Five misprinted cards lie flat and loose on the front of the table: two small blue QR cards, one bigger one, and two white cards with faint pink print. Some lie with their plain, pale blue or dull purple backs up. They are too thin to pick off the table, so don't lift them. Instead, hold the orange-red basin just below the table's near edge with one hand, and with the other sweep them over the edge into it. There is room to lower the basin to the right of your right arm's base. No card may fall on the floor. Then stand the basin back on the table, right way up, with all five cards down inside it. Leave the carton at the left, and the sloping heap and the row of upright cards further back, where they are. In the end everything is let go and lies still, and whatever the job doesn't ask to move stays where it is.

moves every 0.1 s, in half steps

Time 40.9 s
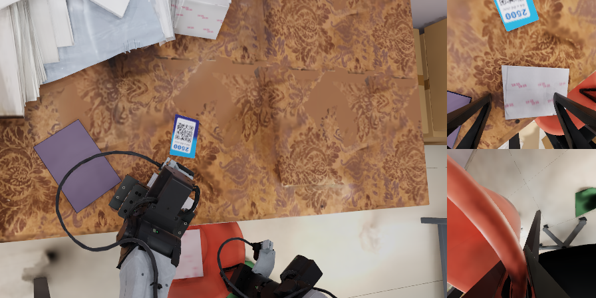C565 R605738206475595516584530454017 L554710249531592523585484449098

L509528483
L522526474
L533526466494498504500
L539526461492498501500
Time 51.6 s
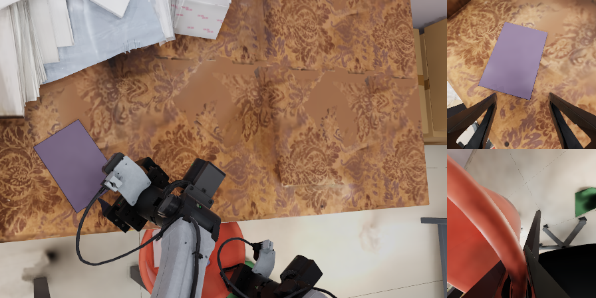C565 R605738206475596516584529454017 L532706258456584533558499581082

L408490521503470508500
L439492511501482508500
L441494515501482508500
L438496519499480508500
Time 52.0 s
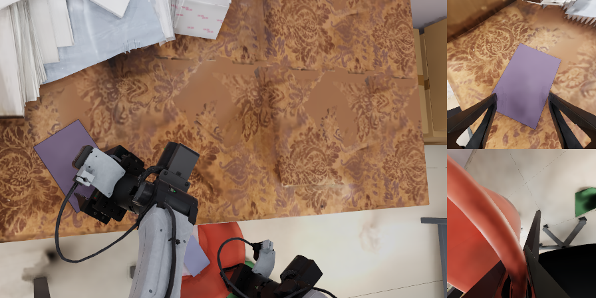C565 R605738206475596516584529454017 L522706261451582529549498587082

L420498526499472508500
L437498515499478508500
L441500513497480510500
L447500512497482510500
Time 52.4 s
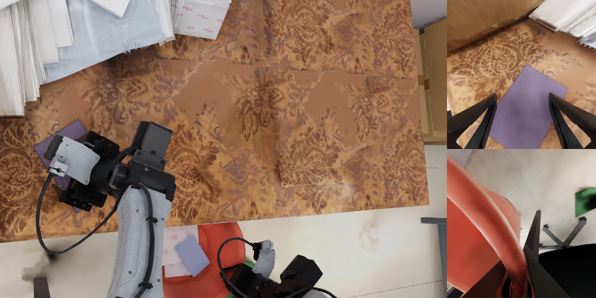C565 R605738206475596516584529454017 L510706266445581522535498594082

L443500515497482508500
L441498509497482508500
L456498502495486508500
L468500503496490506500
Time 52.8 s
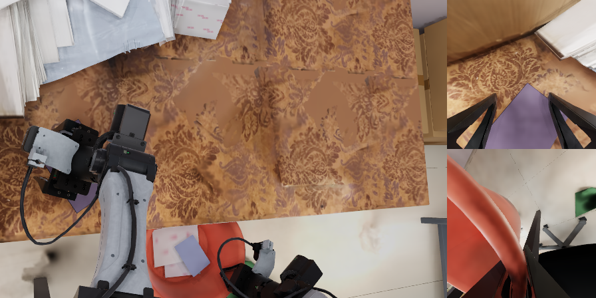C565 R605738206475596516584529454017 L502706270442580517525498597082

L474500500496492506500
L474500498496492506500
L476500498494492506500
L478500498494494506500
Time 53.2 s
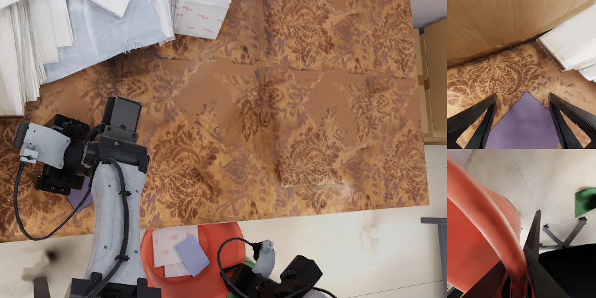C565 R605738206475596516584529454017 L499706271441579515521498598082

L480500496494494506500
L478500494496494506500
L482500495496496504500
L489500493496498504500
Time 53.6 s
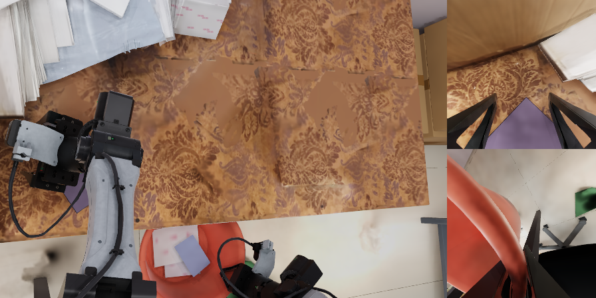C565 R605738206475596516584529454017 L496706272440579513518498598082

L493500493496498504500
L496500494496500504500
L496500494494500504500
L497500492494500504500
